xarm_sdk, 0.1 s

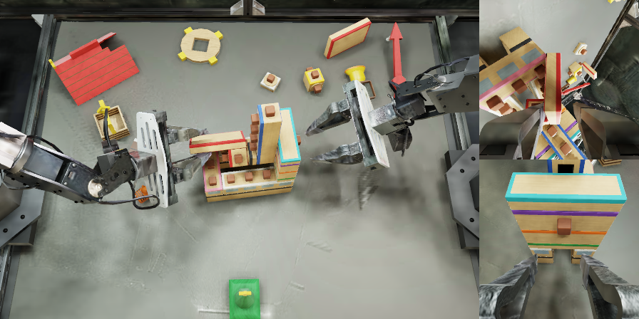R 64 -115 108, -14 77 -63, 99 17 -1, 43. L 58 75 123, 56 -63 -54, 76 12 64, 29. Camera -267 12 839, 38 0 -92, 1 -100 0
right.set_servo_cartesian([63.9, -114.8, 108.4, -179.4, -51.0, 99.3])
right.set_gripper_position(667)
left.set_servo_cartesian([58.1, 75.0, 123.1, 129.9, 33.2, 65.8])
left.set_gripper_position(452)

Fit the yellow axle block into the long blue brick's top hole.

right.set_servo_cartesian([72.6, -134.9, 105.1, -179.9, -50.5, 97.8])
right.set_gripper_position(849)
left.set_servo_cartesian([46.7, 87.5, 127.8, 129.9, 32.3, 65.1])
left.set_gripper_position(457)
